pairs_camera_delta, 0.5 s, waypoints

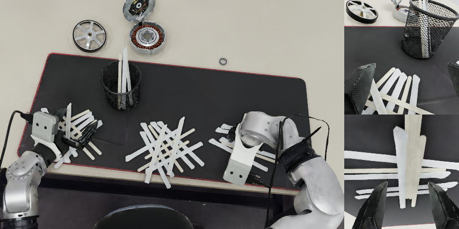R 165 66 899, 2 25 97, -93 -35 10, 49. L -209 9 860, 48 -63 61, 88 34 -34, 82. Camera 861, 6 -42 -91

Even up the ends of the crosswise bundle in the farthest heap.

R: position x=-33 y=+65 z=-41 rotation rx=-1.7 ry=-1.4 rz=+0.1 grip=+1 | L: position x=+0 y=+0 z=+0
